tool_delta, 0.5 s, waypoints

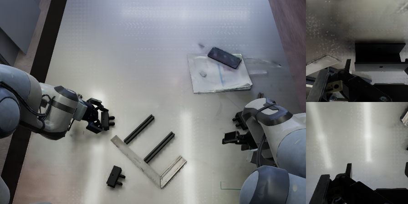R 303 989 412, -42 89 19, -89 -44 10, 88. L -200 1081 567, 64 76 6, -11 1 99, 88. Camera 1105, 0 85 52, 100 0 0

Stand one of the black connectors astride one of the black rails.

R493340433529465447501 L501502504500500501499
